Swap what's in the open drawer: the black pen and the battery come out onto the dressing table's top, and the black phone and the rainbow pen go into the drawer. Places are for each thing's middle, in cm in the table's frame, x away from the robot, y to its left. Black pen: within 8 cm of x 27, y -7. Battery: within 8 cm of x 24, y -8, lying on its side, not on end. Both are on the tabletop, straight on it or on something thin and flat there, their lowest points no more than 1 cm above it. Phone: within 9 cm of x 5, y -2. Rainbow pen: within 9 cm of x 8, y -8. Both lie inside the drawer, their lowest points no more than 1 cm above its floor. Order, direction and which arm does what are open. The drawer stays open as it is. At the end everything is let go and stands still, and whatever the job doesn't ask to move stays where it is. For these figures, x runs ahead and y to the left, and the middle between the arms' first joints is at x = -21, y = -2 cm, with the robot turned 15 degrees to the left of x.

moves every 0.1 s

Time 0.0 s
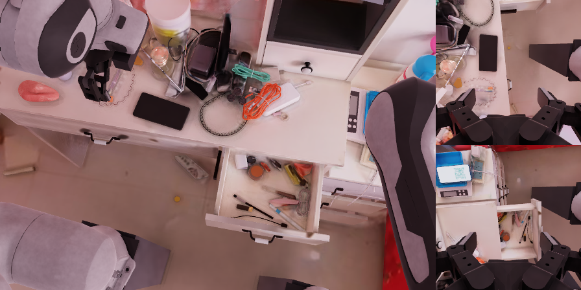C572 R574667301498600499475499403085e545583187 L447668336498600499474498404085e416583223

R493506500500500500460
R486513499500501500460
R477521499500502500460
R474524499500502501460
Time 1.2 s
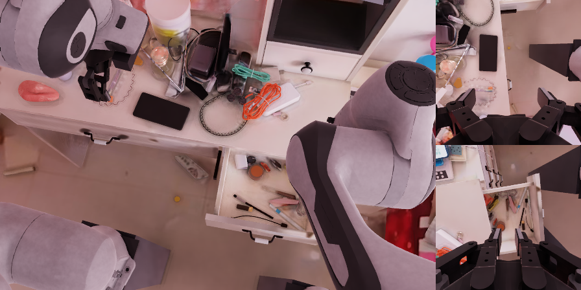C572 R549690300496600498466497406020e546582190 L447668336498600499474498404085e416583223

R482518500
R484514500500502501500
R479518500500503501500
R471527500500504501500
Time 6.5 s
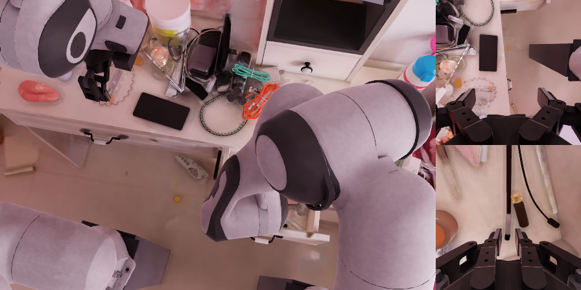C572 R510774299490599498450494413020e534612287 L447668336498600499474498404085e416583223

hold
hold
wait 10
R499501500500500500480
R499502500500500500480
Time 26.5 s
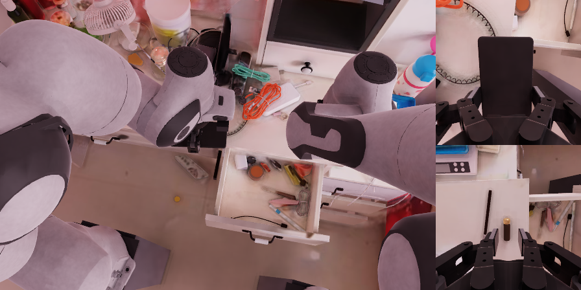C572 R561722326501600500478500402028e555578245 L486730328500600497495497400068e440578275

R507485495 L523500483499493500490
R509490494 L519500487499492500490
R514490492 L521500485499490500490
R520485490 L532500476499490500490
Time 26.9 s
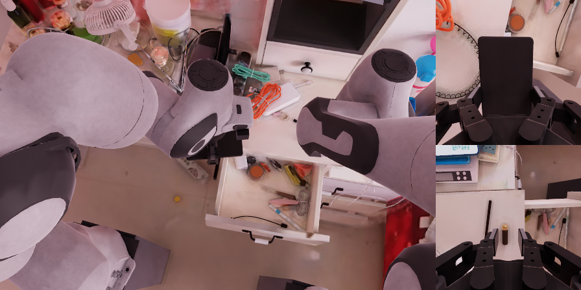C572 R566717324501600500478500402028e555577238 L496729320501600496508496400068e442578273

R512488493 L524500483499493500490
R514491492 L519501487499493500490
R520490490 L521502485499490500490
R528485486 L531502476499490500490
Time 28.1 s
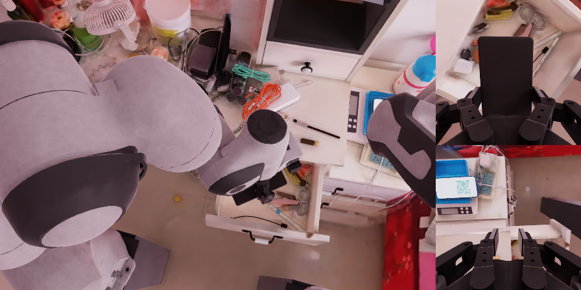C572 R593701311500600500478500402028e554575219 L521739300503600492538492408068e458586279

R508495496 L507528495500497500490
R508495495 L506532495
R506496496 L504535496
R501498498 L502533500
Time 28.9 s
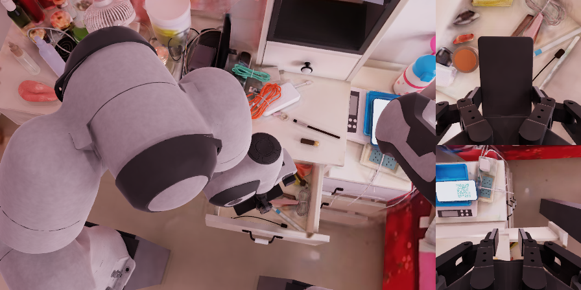C572 R596700310500600500479500402028e553575218 L522762297503600492540492409068e475601289

L500522500
L500520500
L501513501
L500509501
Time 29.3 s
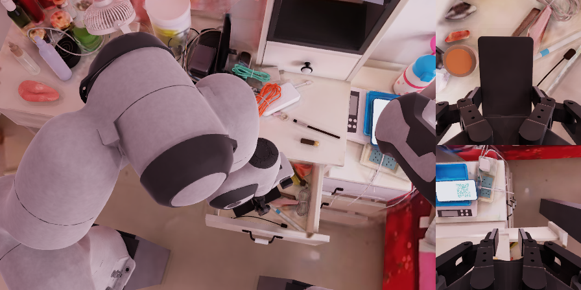C572 R596700310500600500479500402028e553575218 L521769297503600492540492409068e480606291

L500509500
L500509500
L501509500
L500509500
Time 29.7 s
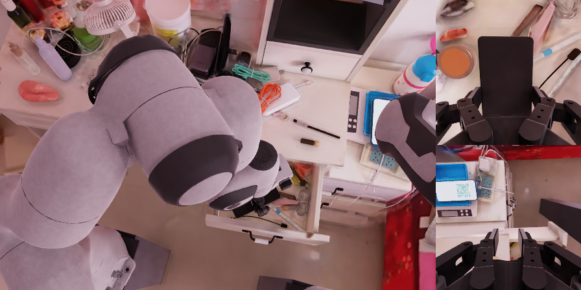C572 R596700309500600500479500402028e553575218 L521772297503600492540492409068e482609291

L500510500
L500507501
L501504501
hold
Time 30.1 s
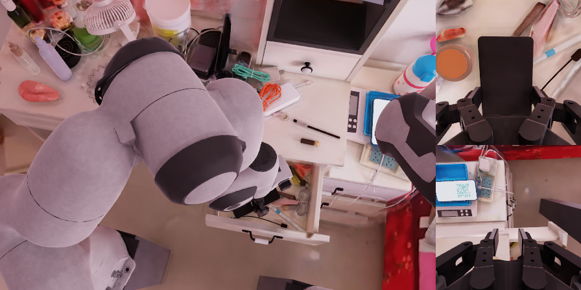C572 R596700309500600500479500402028e553575218 L521773297503600492540492409068e483610292

hold
hold
L499500500500500500514
L499500500500500500511
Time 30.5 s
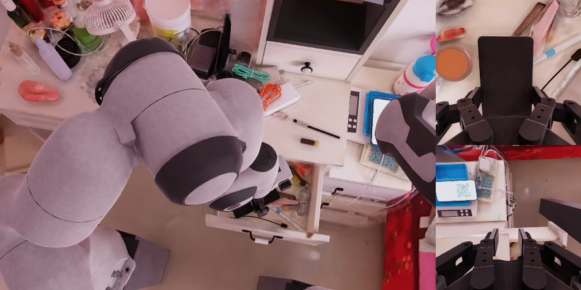C572 R596700309500600500479500402028e553575218 L521773297503600492540492409070e482610292

L499491501500500500511
L499481501500500500505
L498463502
L497453502
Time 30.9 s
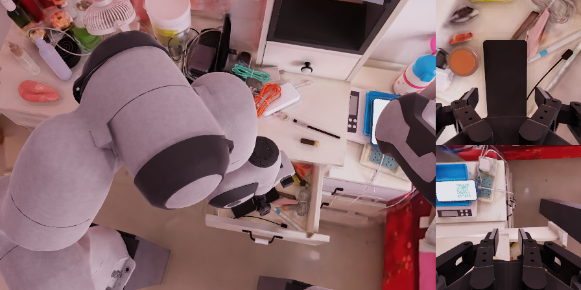C572 R596700309500600500479500402028e553575218 L522763298503600493540492409078e476602289

L496445503
L494444503
L489448506500506500500
L483453510500512501500
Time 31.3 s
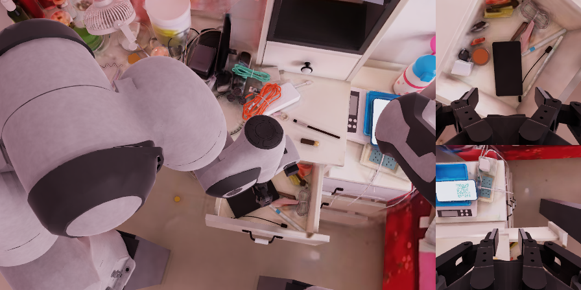C572 R596700309500600500479500402028e553575218 L519741300503600493534493406078e459586280

L475465515500515501500
L472472518500517500500
L470484518500518500500
L470490518500518500500
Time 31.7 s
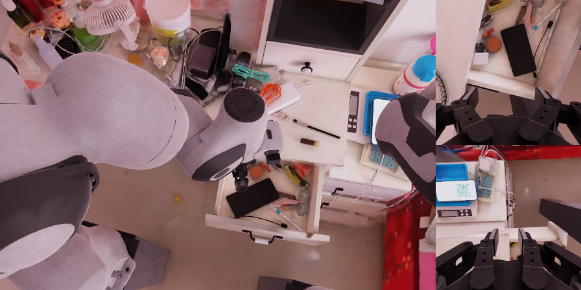C572 R596700309500600500479500402028e553575218 L507730308500600494509494401078e447579273

L484496510499510500500
L484498511500510500500
L479499513500517500500
L470499519500518500500
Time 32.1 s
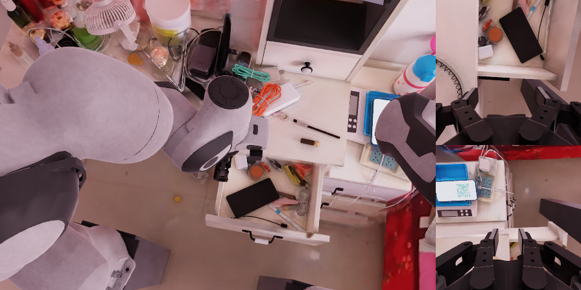C572 R596700309500600500479500402028e553575218 L499730314499600494488494401078e443578272

L470499519500518500500
L476499515501519500500
L477499515501518500500
L475500517501518500500
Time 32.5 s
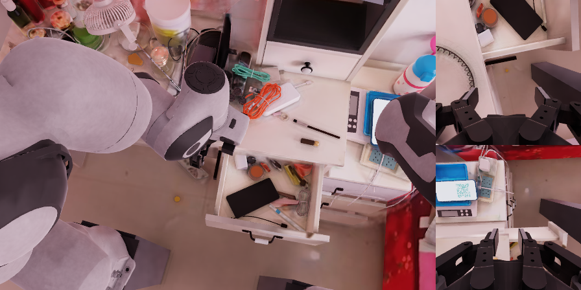C572 R596700309500600500479500402028e553575218 L489729321498600495461495408078e440578272

L475500517500519500500
L476500516501518499500
L476499515501518499500
L475499515501519500500
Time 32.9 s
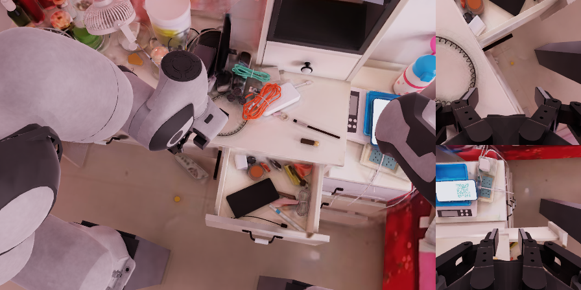C572 R596700309500600500479500402028e553575218 L478729328497600497436496423078e438577273

L476500515500518500500
L477499516500518499500
L477500516500519499500
L476500516500518499500
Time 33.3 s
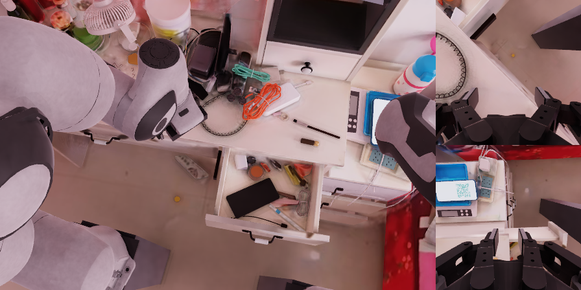C572 R596700309500600500479500402028e553575218 L469729335498600498417497444078e435577274

L476500516501518500500
L476500517501519499500
L476500517500519499500
L475501517499518499500
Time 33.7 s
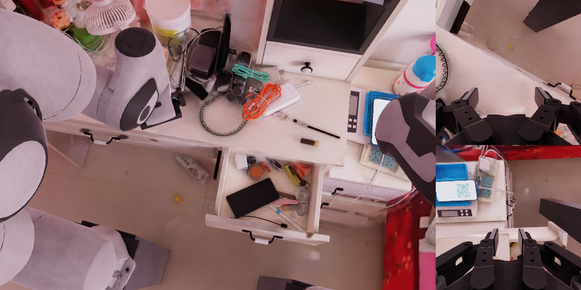C572 R596700309500600500479500402028e553575218 L458729341498600499405498469078e433577275

L475501518500518500500
L474500518500518499500
L473500518500518499500
L471501520500518499500
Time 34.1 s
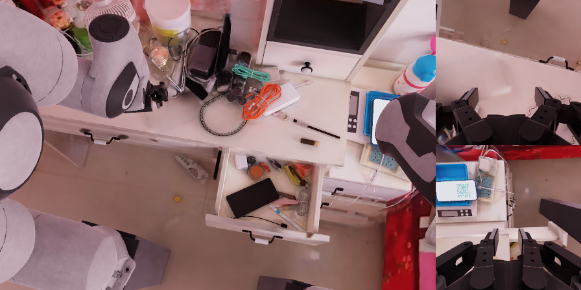C572 R596700309500600500479500402028e553575218 L447728349499600500400499496078e431578278

L471501520500518499500
L482501513499510499500
L482501512499509499500
L480500515499513500500
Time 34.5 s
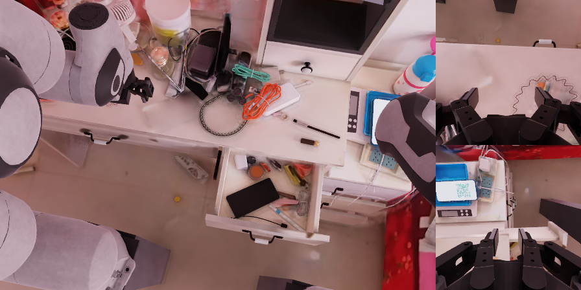C572 R596700309500600500479500402028e553575218 L438728355499600500401499516078e429579281

L475500518500511500500
L477501515500508500500
L486501511500506499500
L486501510499504499500
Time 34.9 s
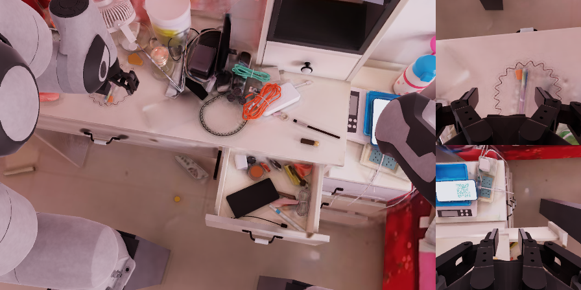C572 R596700309500600500479500402028e553575218 L430728361500600500404500527078e427580285

L487501509499503500500
L491501507500503500500
L495501505
L493501504
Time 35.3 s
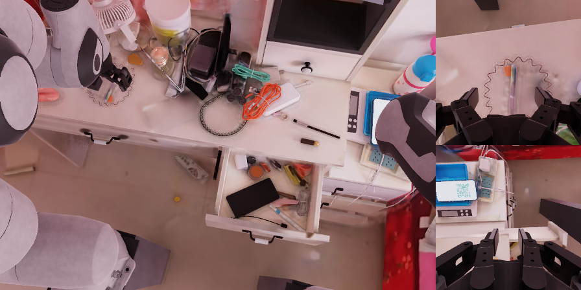C572 R596700309500600500479500402028e553575218 L426728364500600500405500530078e427581287

L493501504
L494501504
L495501504
L495500504
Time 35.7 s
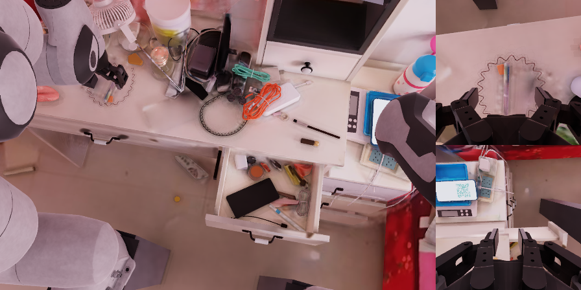C572 R596700309500600500479500402028e553575218 L423728365500600501405500530078e426581287

L497501503
hold
hold
hold
hold
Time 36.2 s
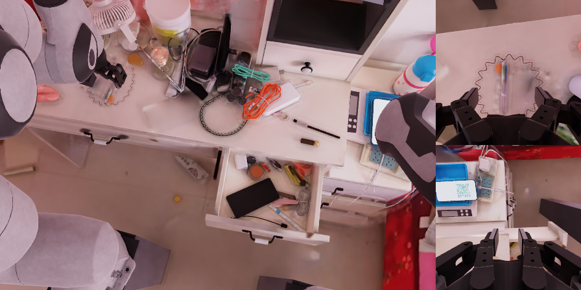C572 R596700309500600500479500402028e553575218 L423728366500600500405500530078e426581288

L502509500499501500460
L503515500499502500460
L503518501500502500460
L501513501501501500460
